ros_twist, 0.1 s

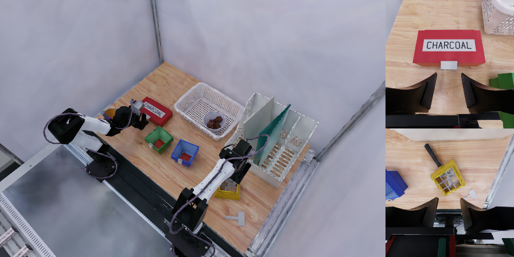R 288 -306 163, 34 0 -94, 0 -100 0, 58. L 305 301 56, 89 6 -46, 6 -100 -1, 62. Camera -169 -454 1235, 43 35 -84, 63 -78 0

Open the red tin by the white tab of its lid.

right_twist: {linear: {x: 0.000, y: 0.000, z: 0.000}, angular: {x: 0.00, y: 0.00, z: 0.00}}
right_gripper: {position: 0.059}
left_twist: {linear: {x: 0.021, y: -0.002, z: -0.012}, angular: {x: -0.01, y: -0.03, z: 0.00}}
left_gripper: {position: 0.062}
